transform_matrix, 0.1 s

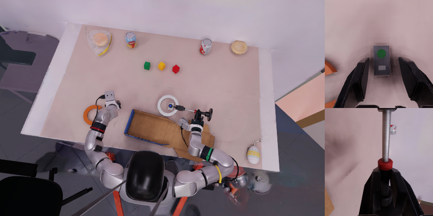R 365 -206 104, 96 -10 -26, 26 -1 97, 13. L 405 266 14, 61 20 -77, 32 -95 0, 44. Camera 2 -39 1057, 36 2 -93, 10 -99 2
right matrix: 0.104 0.262 0.959 0.365 0.994 -0.014 -0.104 -0.206 -0.013 0.965 -0.262 0.104; gripper: 0.013
left matrix: 0.730 0.319 0.605 0.405 0.247 -0.948 0.202 0.266 0.638 0.002 -0.770 0.014; gripper: 0.044

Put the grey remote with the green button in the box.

right matrix: 0.104 0.262 0.959 0.365 0.995 -0.015 -0.103 -0.206 -0.013 0.965 -0.262 0.104; gripper: 0.000
left matrix: 0.729 0.323 0.604 0.404 0.250 -0.946 0.204 0.268 0.637 0.002 -0.771 0.013
